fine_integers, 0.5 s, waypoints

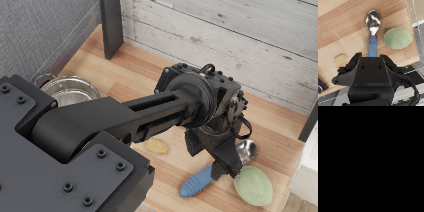R 276 -41 58, 3 -1 -100, -42 -91 0, 40. Camera -7 -115 606, 50 26 -83, 46 -89 0
27623,-4140,5758,30630,-6663,477,4009

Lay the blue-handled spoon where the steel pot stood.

26694,-4060,1701,30562,-6692,155,3984
